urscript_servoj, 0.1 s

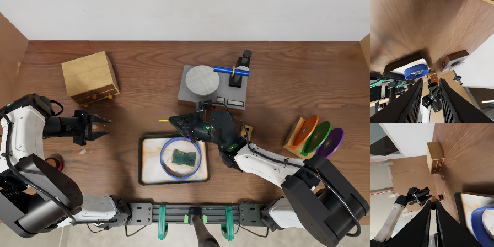R joints 38 95 36 44 -28 89, 296 79 162, 39 89 -24, -20 -17 -97, 10. L joints 33 98 72 -78 42 -38, 274 302 154, 23 -64 -73, 93 -8 36, 31. Camera 64 35 786, 34 0 -94, 0 -100 0
servoj([0.6686, 1.6545, 0.6230, 0.7646, -0.4921, 1.5557]) # right
rq_move(229) # right
servoj([0.5802, 1.7019, 1.2556, -1.3576, 0.7277, -0.6670]) # left
rq_move(172) # left

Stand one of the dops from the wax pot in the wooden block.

servoj([0.4906, 1.3606, 0.5983, 0.2426, -0.6316, 1.1089]) # right
rq_move(255) # right
servoj([0.7085, 1.5979, 1.2336, -1.2588, 0.3754, -0.5059]) # left
rq_move(169) # left
